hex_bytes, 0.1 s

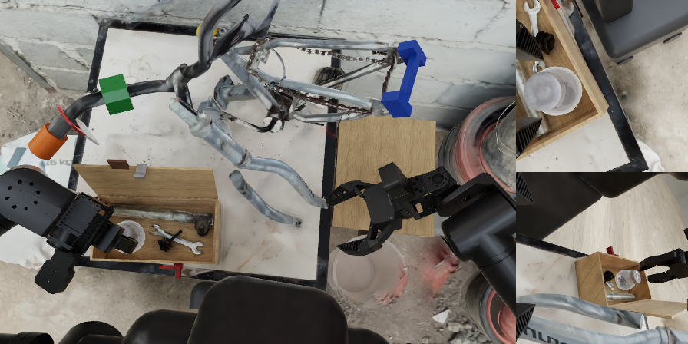R 140 866 76, -84 47 -27, -12 33 93, 94. L -305 935 65, -1 100 -2, -85 0 52, 62. Camera 1051, 0 98 22, 100 0 0

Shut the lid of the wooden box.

80080080080080080000080A8017C0800800800554
